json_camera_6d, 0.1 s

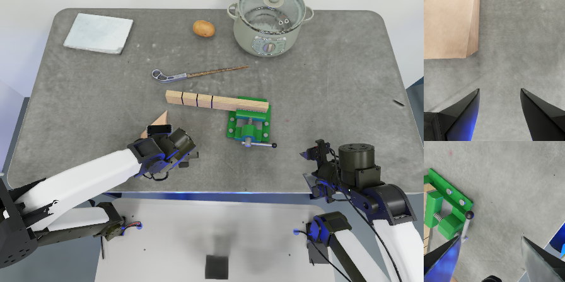R 255 65 676, -27 -16 95, 23 95 23, 58. L -123 49 746, -3 1 100, 100 -5 3, 39. Camera 783, 1 -35 -94
{"right": {"position": [0.255, 0.065, 0.676], "rotation": [0.936, -0.280, 0.215, 0.231, 0.946, 0.225], "gripper": 0.058}, "left": {"position": [-0.123, 0.049, 0.746], "rotation": [-0.051, -0.999, 0.013, 0.998, -0.051, 0.033], "gripper": 0.039}}

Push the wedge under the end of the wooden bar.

{"right": {"position": [0.255, 0.065, 0.676], "rotation": [0.936, -0.280, 0.215, 0.231, 0.946, 0.225], "gripper": 0.058}, "left": {"position": [-0.145, 0.030, 0.752], "rotation": [-0.040, -0.997, 0.059, 0.999, -0.039, 0.016], "gripper": 0.056}}
